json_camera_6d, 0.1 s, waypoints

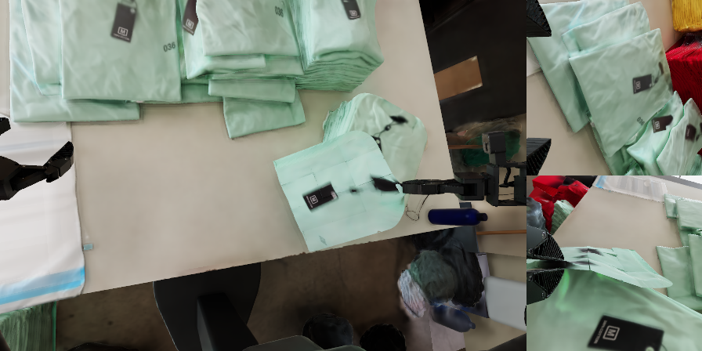R 390 32 676, -90 5 43, 42 -20 89, 9. L -444 -89 506, 7 -67 74, 90 37 24, 105. Camera 758, 34 -15 -93
{"right": {"position": [0.390, 0.032, 0.676], "rotation": [-0.134, -0.978, -0.159, 0.417, -0.201, 0.886], "gripper": 0.009}, "left": {"position": [-0.444, -0.089, 0.506], "rotation": [0.436, -0.647, -0.626, 0.897, 0.369, 0.244], "gripper": 0.105}}

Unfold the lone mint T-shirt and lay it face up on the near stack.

{"right": {"position": [0.421, 0.022, 0.695], "rotation": [-0.163, -0.966, -0.203, 0.490, -0.257, 0.833], "gripper": 0.000}, "left": {"position": [-0.444, -0.089, 0.506], "rotation": [0.436, -0.647, -0.626, 0.897, 0.369, 0.244], "gripper": 0.105}}
